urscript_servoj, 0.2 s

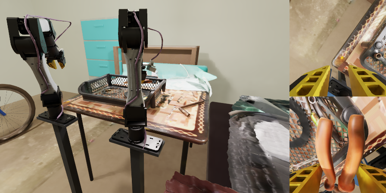R joints 25 93 85 -82 1 69, 262 -115 162, 1 -2 -100, -70 -71 1, 54. L joints 42 67 73 -75 3 7, 182 385 220, 30 20 -93, 57 -82 1, 31. Camera -414 -449 373, 85 37 -37, 40 -92 -1
servoj([0.4293, 1.6301, 1.4896, -1.4296, 0.0217, 1.2034]) # right
rq_move(108) # right
servoj([0.7340, 1.1663, 1.2821, -1.3156, 0.0537, 0.1161]) # left
rq_move(171) # left

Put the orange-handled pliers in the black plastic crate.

servoj([0.5176, 1.7136, 1.5647, -1.4144, 0.0064, 1.2814]) # right
rq_move(218) # right
rq_move(170) # left
